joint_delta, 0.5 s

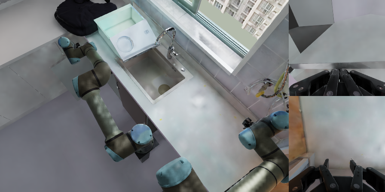R joints 82 -99 115 -116 -89 -8, 470 -141 944, 17 0 -99, 0 100 0, 60. L joints 174 -14 36 -143 -99 -4, 19 1206 652, 20 47 -86, -98 11 -17, 1. Camera -132 8 1928, 26 34 -91, 80 -60 0

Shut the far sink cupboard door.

R500500500500500500499 L515462557525451595499
